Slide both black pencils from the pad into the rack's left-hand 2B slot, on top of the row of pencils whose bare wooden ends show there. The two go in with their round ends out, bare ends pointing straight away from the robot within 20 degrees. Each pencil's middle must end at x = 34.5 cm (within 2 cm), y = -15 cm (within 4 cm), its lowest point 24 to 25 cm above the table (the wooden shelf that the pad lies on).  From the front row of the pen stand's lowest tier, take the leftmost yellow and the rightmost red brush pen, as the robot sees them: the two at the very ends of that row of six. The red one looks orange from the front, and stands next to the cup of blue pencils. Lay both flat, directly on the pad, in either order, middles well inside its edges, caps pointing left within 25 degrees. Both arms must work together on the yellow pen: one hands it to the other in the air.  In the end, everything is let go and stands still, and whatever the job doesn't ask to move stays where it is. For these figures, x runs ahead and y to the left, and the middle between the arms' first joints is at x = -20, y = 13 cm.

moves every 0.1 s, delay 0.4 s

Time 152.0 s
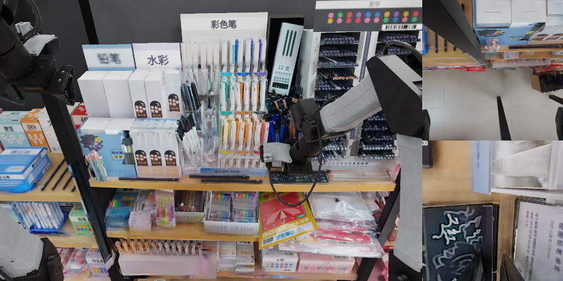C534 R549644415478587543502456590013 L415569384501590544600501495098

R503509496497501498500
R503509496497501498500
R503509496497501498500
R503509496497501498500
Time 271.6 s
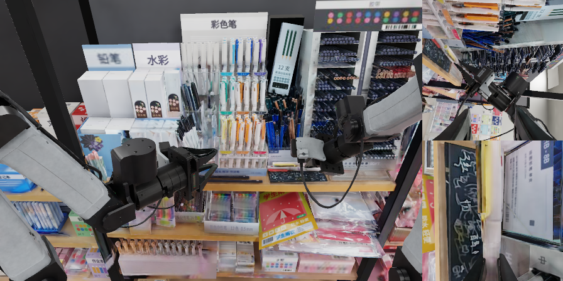C534 R562635410463578550504447585010 L500604379575510566502401513035

R498516494495499502500
R498516492494499502500
R497515491494499502500
R497514491494499502500
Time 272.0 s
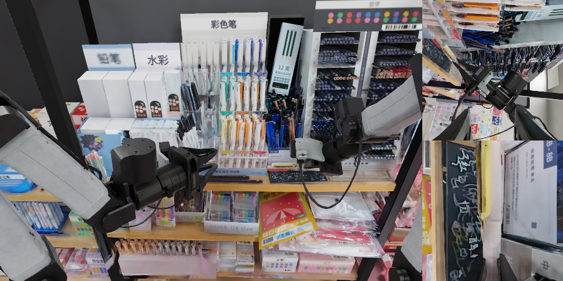C534 R562636411463578551504446584010 L500604379575510566502401513035

R498514491494499502500
R498514490494499502500
R498514490494499502500
R498514490494499502500
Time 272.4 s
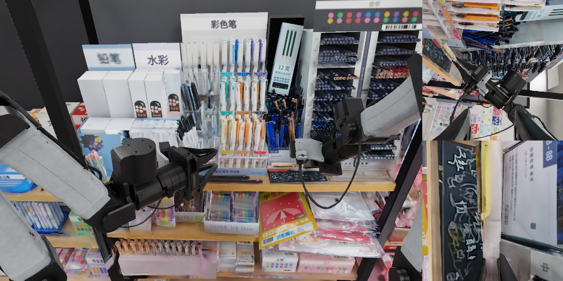C534 R562636411463577551504446584010 L500604379575510566502401513035

R498514490493499502500
R498515489493499502500
R498513490494499501500
R498511491494499501500
R498511491495499501500
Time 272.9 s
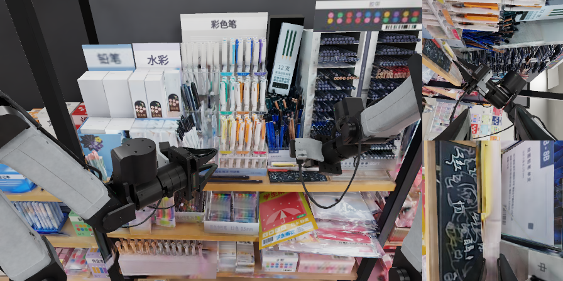C534 R562636412462577551504446584010 L500604379575510566502401513035

R499511491495499501500
R499511491494499501500
R499511491494499501500
R498511491495499501500
R498510491495499501500
R498510491495499501500
R499510491495499501500
R499510491495499501500
R499513489495499501500
R498515487495499501500
R498518485495499501500
R498518486495499501500
R499515489496499501500
R499515491497499501500
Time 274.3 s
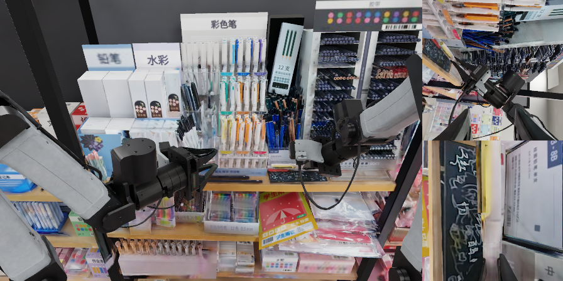C534 R562638410462578550504447585010 L500604379575510566502401513035

R499516492497499501500
R498516492496499501500
R498515493496499501500
R498514493496499501500
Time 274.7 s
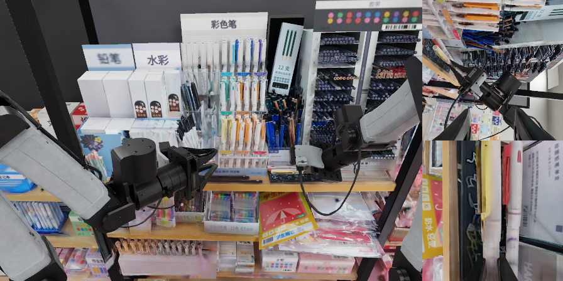C534 R562640409462578550504448585010 L500604379575510566502401513035

R499512492496499501500
R499512492496499501500
R499510492496499501500
R498510492496499501500
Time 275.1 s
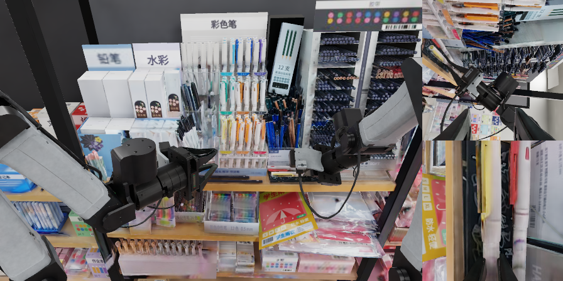C534 R562642408462578550504448585010 L500604379575510566502401513035

R498510492496499501500
R498510491496499501500
R499510492496499501500
R499510491496499501500
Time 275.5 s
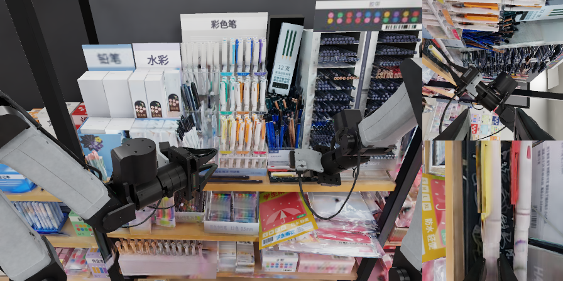C534 R562643408462578550504447585010 L500604379575510566502401513035

R499509492496499501500
R498510492496499501500
R498509492496499501500
R498509492496499501500
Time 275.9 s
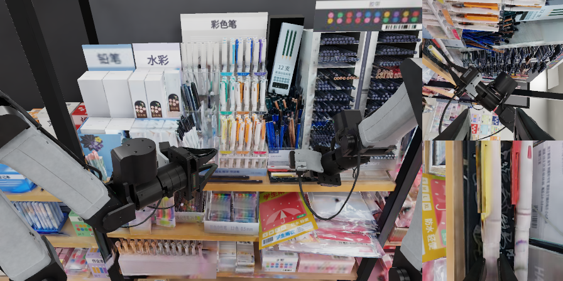C534 R562643408462578550504447585010 L500604379575510566502401513035

R499510492495499501500
R499510492495499501500
R499509492495499501514
R498508492495499501509
R498505490495499501505
R498504486494499501500
R498497482494500500500
R498490478494500500500
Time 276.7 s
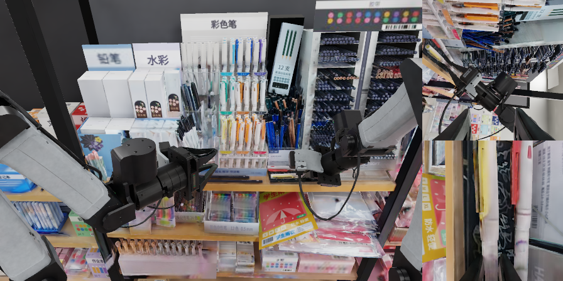C534 R562642409462577551504446584020 L500604379575510566502401513035

R496484479493502497540
R493482482492504493540
R490487486489506488540
R490490490488509484524
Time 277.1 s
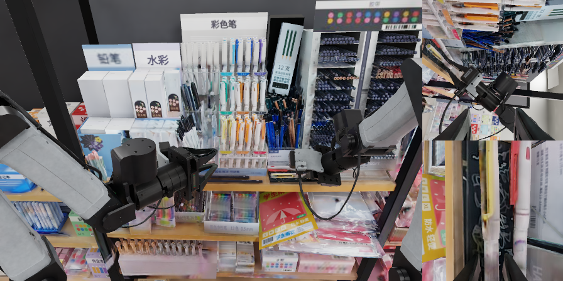C534 R562641407462578550504447585019 L500604379575510566502401513035

R494495495488511483515
R498501495488512483500
R503510495488511485500
R505518496489510486500
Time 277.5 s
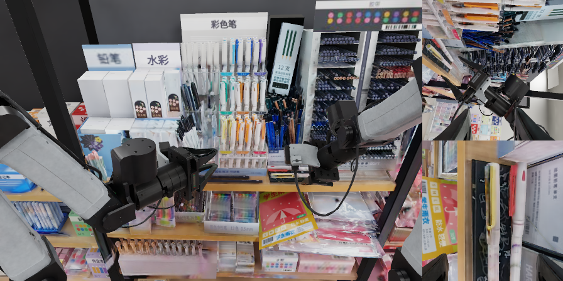C534 R556635405469582547501451587079 L500604379575510566502401513035

R507524495489508489500
R507522495492506492500
R507515497494504494500
R506512499496503496500
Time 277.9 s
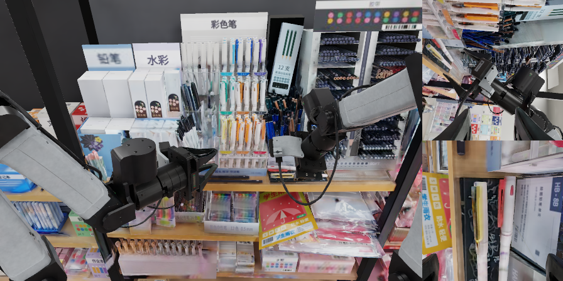C534 R553634407482588545503455589081 L500604379575510566502401513035

R504512501497502496500
R503512502497501497500
R503511503498501497500
R502508503
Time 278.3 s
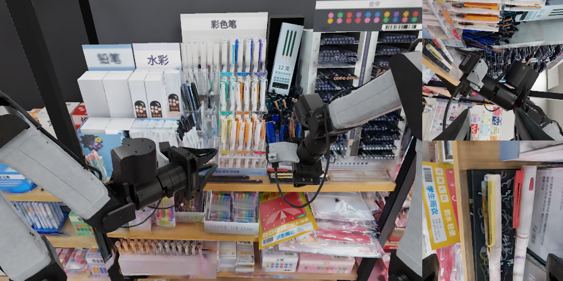C534 R554638406488591541504459591081 L500604379575510566502401513035

R502506503
R502504502
R502504501
R502504500
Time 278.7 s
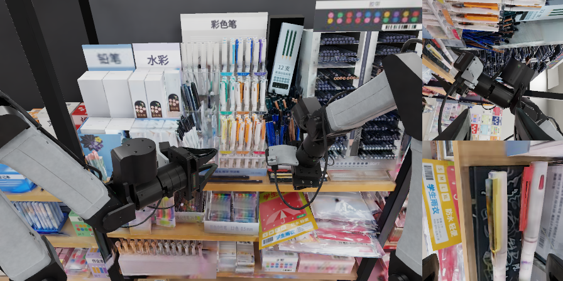C534 R554641406490591540505461592081 L500604379575510566502401513035

R502504500
R502504500498500498500
R502504500498500498500
R502504500498500498500
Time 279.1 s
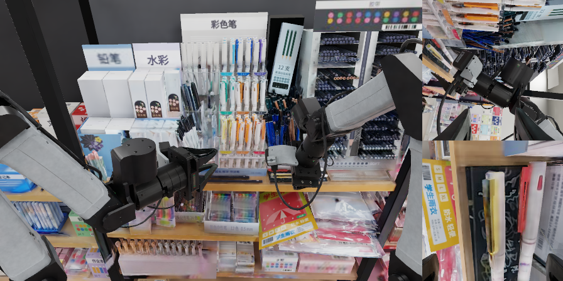C534 R554641407490591540505460591081 L500604379575510566502401513035

R502504500498500498500
R502504500498500498500
R502504499497500498500
R502503497498500498500
R502503496
R502502496
R502502496
R502502496
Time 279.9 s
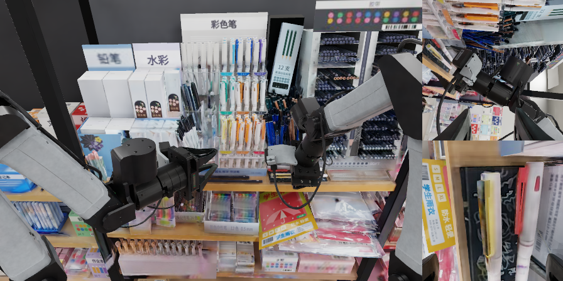C534 R554641408490591540505460592081 L500604379575510566502401513035

R502504497
R502506498
R502508499
R503510501
R503510502
R502508503
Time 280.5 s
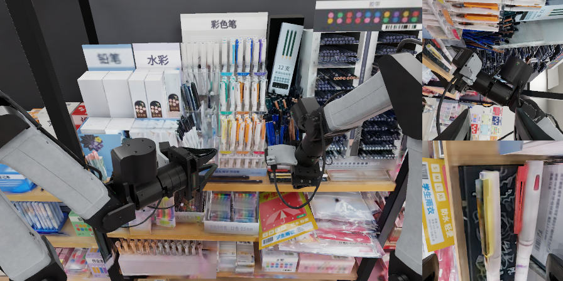C534 R554642408491591540505460592081 L500604379575510566502401513035

R501507502
R501508502
R501508501
R502508500
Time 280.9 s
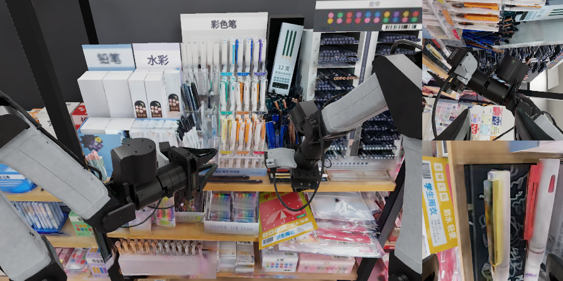C534 R554645408491592538505462592081 L500604379575510566502401513035

R502506498
R502505498
R502504498
R502504498
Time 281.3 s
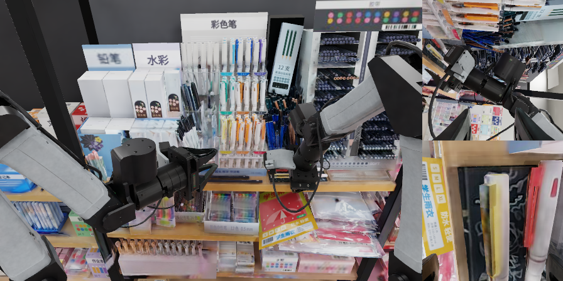C534 R554646409491592539505461592081 L500604379575510566502401513035

R502504498
R502504498
R502504497
R502504498
R502503497
R502503497
R502503497
R502503497
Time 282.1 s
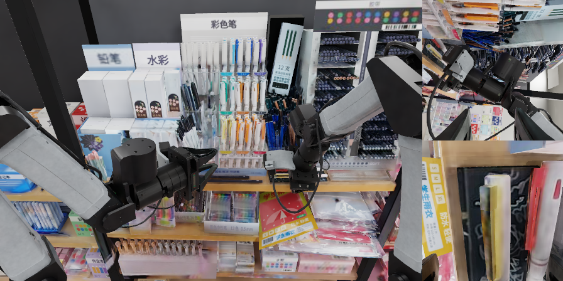C534 R554647409491591539504461592081 L500604379575510566502401513035

R502503497
R502503497
R502502497
R502502497
R502502497
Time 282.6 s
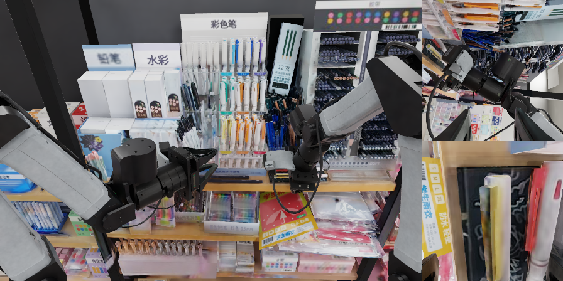C534 R554647409491591540504460592081 L500604379575510566502401513035

R501501498
R501501498
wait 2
R501500497
R501501495
R500500493
R500499492
R499496494
R499495494
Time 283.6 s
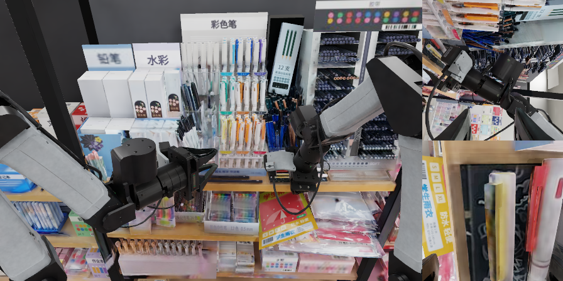C534 R555648408491592539504461592081 L500604379575510566502401513035

R499494494
R500494495
R500494495
R500494495
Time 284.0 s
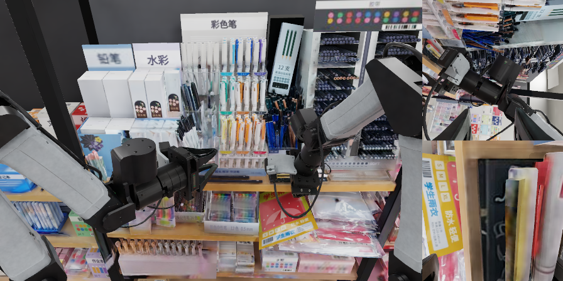C534 R555649407491592539504461592081 L500604379575510566502401513035

R500494495
R500494495
R500494495
R500494496
R499494499
R498496501
